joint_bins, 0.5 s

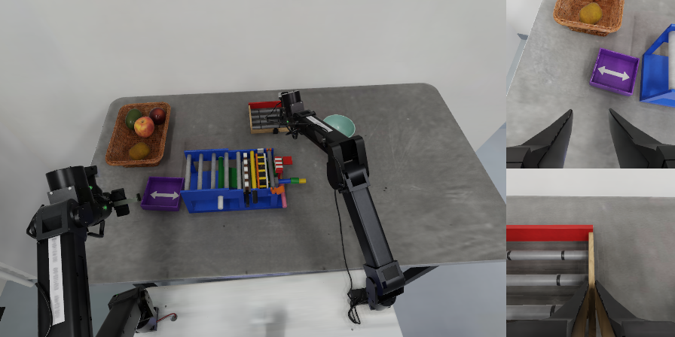R joints 14 150 127 -16 9 10, 670 -166 38, 75 -1 -66, -1 -100 0, 6. L joints 14 51 60 -61 6 3, 233 349 226, 58 8 -81, 16 -99 2, 35. Camera -134 23 865, 57 -4 -82, -8 -100 -1

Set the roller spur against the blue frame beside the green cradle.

136 115 148 82 134 133 0 128 128 128 128 128 128 100
